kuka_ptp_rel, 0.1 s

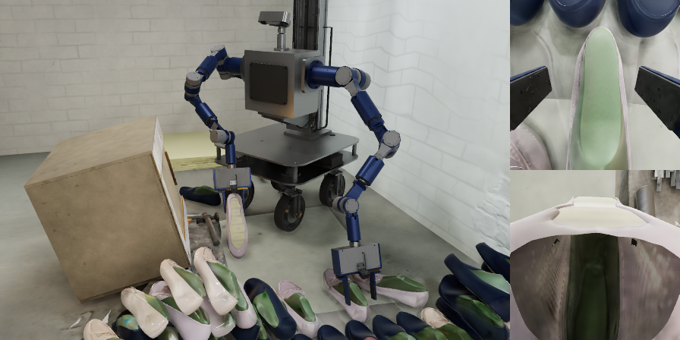R joints -25 110 -29 -52 67 42 36, 366 56 164, 23 30 -93, 80 -60 1, 68. L joints -104 -45 144 -61 -28 44 -91, 423 689 64, 18 30 -94, 86 -51 -1, 86. Camera 1574 1257 960, -70 -63 -34, -67 74 0

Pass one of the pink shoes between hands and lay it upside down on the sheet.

R: PTP_REL {A1 -0.23, A2 0.15, A3 0.12, A4 0.55, A5 0.69, A6 0.65, A7 -0.78}
R: GRIP(29.6)
L: PTP_REL {A1 0.05, A2 -0.19, A3 0.00, A4 0.23, A5 0.18, A6 -0.16, A7 -0.06}
